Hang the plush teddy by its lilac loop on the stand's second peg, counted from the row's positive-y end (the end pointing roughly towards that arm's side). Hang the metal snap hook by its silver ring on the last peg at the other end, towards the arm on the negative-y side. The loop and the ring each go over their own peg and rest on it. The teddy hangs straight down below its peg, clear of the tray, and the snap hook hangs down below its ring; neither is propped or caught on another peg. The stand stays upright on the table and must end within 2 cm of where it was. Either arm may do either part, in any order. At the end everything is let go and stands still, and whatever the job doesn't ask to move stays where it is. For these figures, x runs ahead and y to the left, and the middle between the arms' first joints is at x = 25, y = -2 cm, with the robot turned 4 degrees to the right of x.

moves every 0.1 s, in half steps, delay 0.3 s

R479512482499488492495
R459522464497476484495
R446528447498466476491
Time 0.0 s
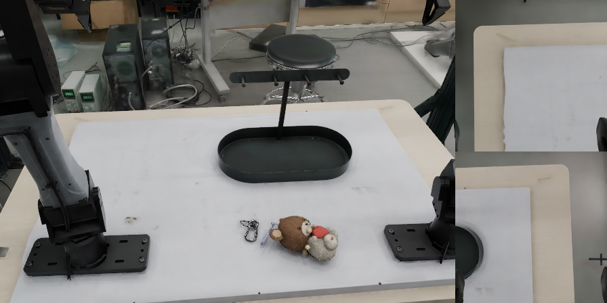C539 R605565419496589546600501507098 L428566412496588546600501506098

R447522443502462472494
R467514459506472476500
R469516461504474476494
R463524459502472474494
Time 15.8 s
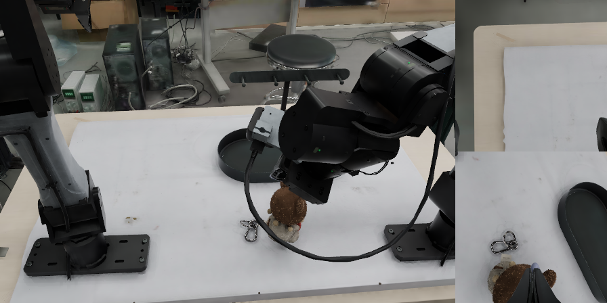C539 R520599352454575548536467587002 L428566412496589546600501506098

hold
R512464525489496511499
R526430550476492520499
R533422567474484524499
R533442563478472518499
R528478554483462507499
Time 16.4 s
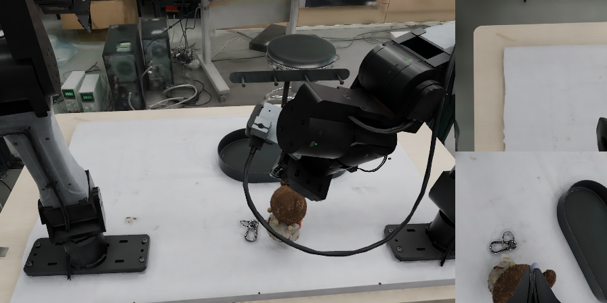C539 R520597355453576546538470588002 L428566412496589546600501506098

R520508526488462495499
R512514521490458499499
R507514533488456505499
R510510551487456511499
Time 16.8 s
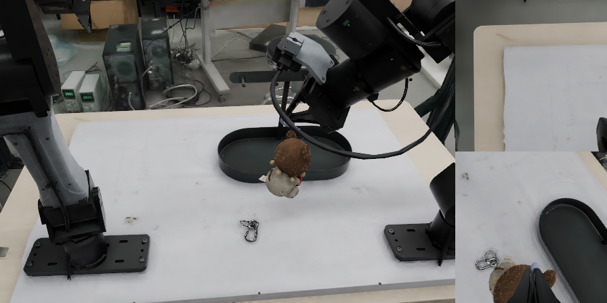C539 R525584370442573537541487590002 L428566412496589546600501506098

R504510520491456509499
R493520511493452511499
R484528523493452515499
R487536537493456515499
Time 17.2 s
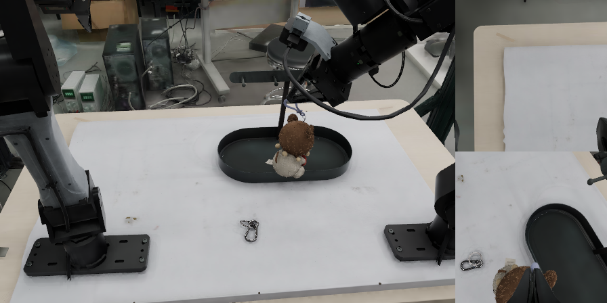C539 R528584382437573529535493593002 L428566412496589546600501506098

R487538531493454517499
R488532523492454521499
R489528515492458519499
R491522507495462518499
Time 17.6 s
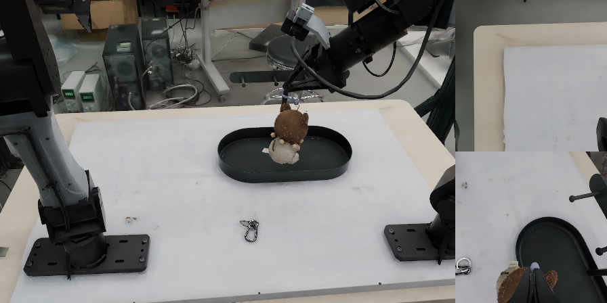C539 R527585393428568517522499598002 L428566412496589546600501506098

R490512503496468518499
R492502505498474518499
R492496503500476518499
R490490501503480516499
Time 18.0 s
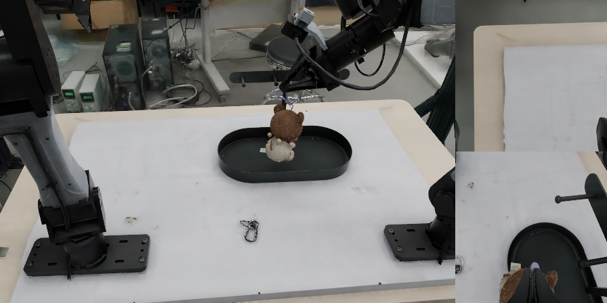C539 R527590400423563504509505599002 L428566412496589546600501506098

R490484501503482514499
R490482501503484512499
R492486505503486512499
R494490503501486512499
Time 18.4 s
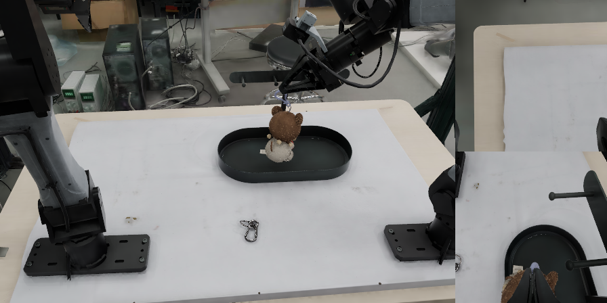C539 R527592403420560498503507600002 L428566412496589546600501506098

R494492501501488510499
R494490496501488508499
R493488491501490508499
R493490491501490508499
